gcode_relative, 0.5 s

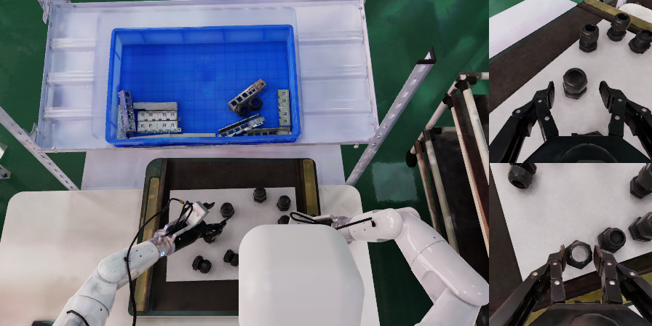R 422 -110 111, 14 50 -85, 96 -28 -1, 35. L 499 105 113, 57 -59 -57, -72 -69 0, 61. Camera 69 30 1441, 41 0 -91, 0 -100 0

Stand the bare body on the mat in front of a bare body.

T1 G91 G1 X-0.1 Y0.0 Z-12.6 A0.0 B0.0 C0.0 S0.0
T2 G91 G1 X0.0 Y0.0 Z0.0 A0.0 B0.0 C0.0 S61.6
